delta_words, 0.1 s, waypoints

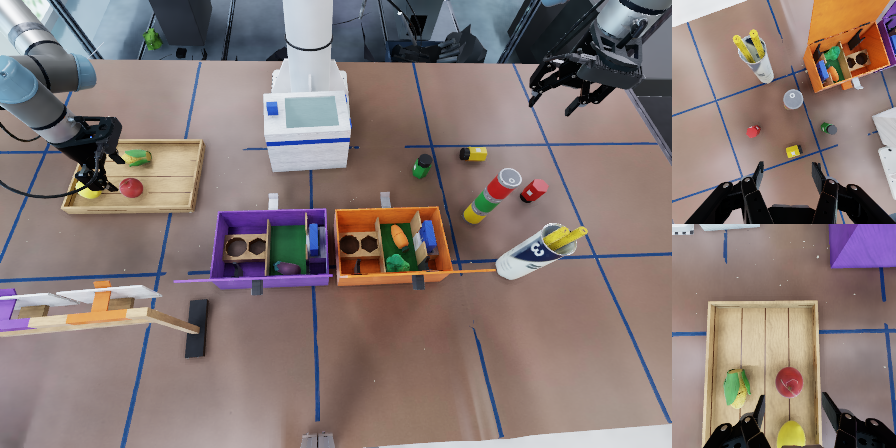R -533 704 460, 9 100 0, 7 0 -100, 82. L 487 477 518, 0 100 -1, -96 0 29, 75. Camera 793, 4 90 43, 100 -5 0

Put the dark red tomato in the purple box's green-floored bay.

R left 4 away 2 tipaway 0 open 1 L right 0 tipaway 0 close 1
